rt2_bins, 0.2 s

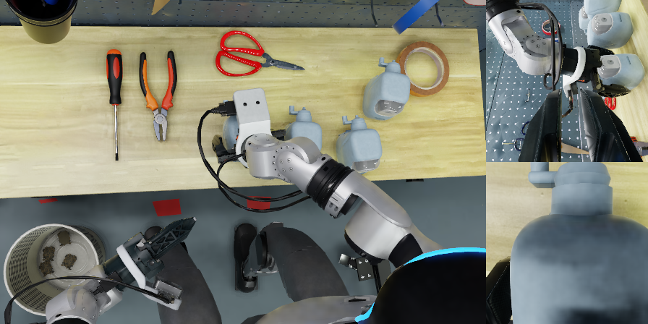R 275 50 33, 32 5 -94, 18 -98 1, 80. L 130 148 143, 59 -81 0, 0 0 -100, 14. Camera 148 202 876, 10 -18 -98, 0 -98 18

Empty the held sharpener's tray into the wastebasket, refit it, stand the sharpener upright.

0 125 128 137 129 129 128 1 128 128 128 128 128 128 205
